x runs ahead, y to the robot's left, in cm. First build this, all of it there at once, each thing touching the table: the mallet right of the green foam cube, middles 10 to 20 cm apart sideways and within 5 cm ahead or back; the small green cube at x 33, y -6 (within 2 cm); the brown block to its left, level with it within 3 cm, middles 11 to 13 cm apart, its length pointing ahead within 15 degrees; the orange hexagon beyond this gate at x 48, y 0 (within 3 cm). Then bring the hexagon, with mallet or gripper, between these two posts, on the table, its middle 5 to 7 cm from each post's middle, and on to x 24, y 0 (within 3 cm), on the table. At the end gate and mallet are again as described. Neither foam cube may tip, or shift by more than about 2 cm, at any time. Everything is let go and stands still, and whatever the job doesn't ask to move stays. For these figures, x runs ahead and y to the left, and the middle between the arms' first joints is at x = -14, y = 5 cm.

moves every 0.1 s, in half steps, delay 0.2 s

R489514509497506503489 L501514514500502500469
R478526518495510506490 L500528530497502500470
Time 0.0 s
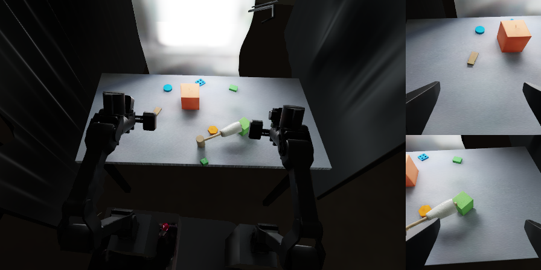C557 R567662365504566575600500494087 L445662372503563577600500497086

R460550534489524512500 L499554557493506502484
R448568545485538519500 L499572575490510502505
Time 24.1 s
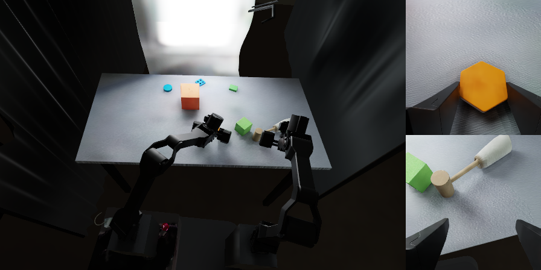C557 R586694366513583554597501475069 L522730403523568570595499469044

L497506451
L497506451
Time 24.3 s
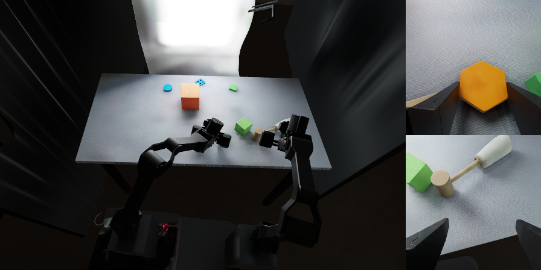C557 R586694366513583554597501475069 L522730396523568570595499469044

L495506452
L495506449
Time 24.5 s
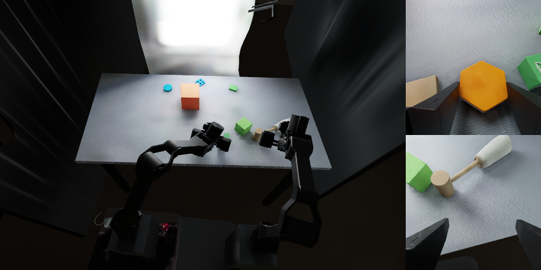C557 R586694366513583554597501475069 L522730391523568570595499469044

L496504445
L495504441497500500500
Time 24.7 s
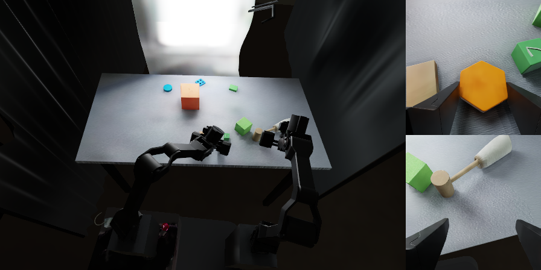C557 R586694366513583554597501475069 L521730387523568570595499469044

L495504438
L494502451
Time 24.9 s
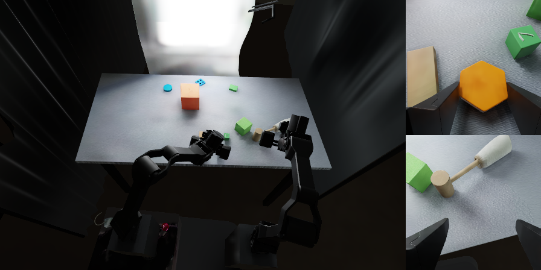C557 R586694366513583554597501475069 L521730381523568570595499469044

L496502463
L498502479
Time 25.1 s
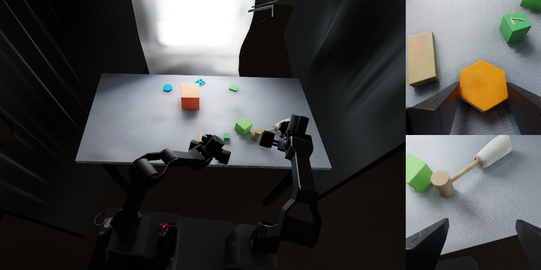C557 R586694366513583554597501475069 L520730375523568569595499469044

L497502486
L498500493500500500519
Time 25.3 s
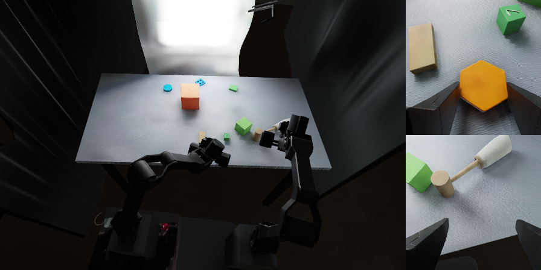C557 R586694366513583554597501475069 L520731373523568569595499469044

L500500497500500500519
L500498500500500500512
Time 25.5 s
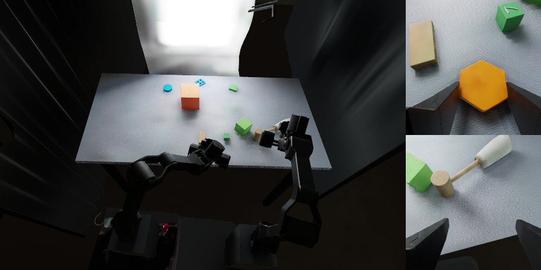C557 R586694366513583554597501475069 L520731372523568569595499469047

hold
hold
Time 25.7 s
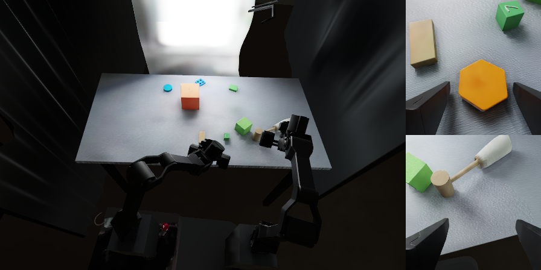C557 R586694366513583554597501475069 L520731372523568569595499469064

hold
hold
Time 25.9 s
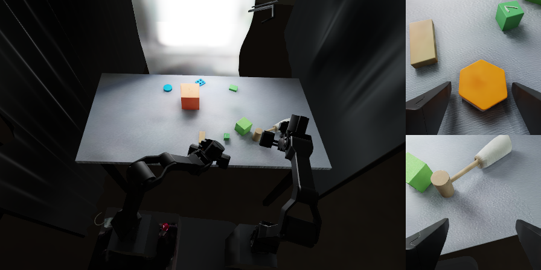C557 R586694366513583554597501475069 L520731372523568569595499469063

L500482500
L500464500
L491432492
